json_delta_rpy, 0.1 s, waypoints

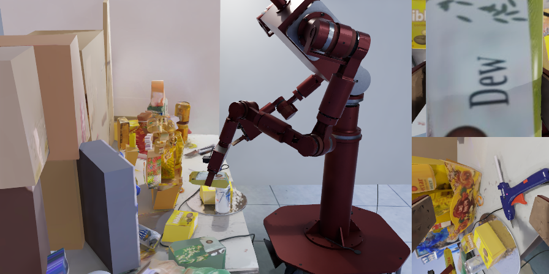R 209 -291 172, 83 22 -51, -49 -14 -86, 74. L 352 169 181, 30 -10 -95, -33 -94 -1, 66. Camera 537 1776 934, -10 -93 -34, -99 10 0

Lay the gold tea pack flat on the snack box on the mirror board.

{"right": {"position": {"x": 0.3, "y": 2.5, "z": 0.0}, "rotation": {"roll": 0.3, "pitch": 0.0, "yaw": 0.6}}, "left": {"position": {"x": -10.3, "y": -40.3, "z": 1.4}, "rotation": {"roll": -0.4, "pitch": -0.6, "yaw": 3.1}, "grip": 0.84}}
